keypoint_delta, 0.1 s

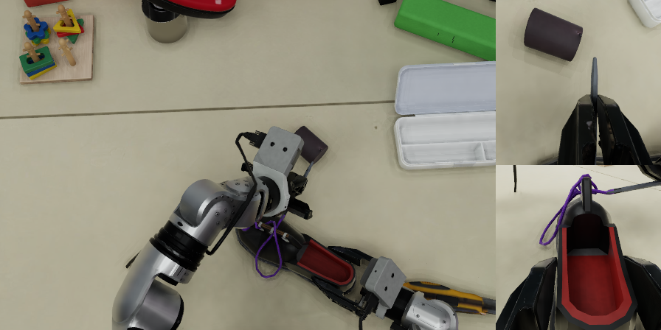R 115 896 186, -85 19 50, 51 0 86, 49. L 78 861 306, 54 72 44, 81 -31 -50, 4. Camera 930, 0 93 36, 100 0 0

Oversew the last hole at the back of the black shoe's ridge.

R500500500522500537479499464 L508484500496469545502463541
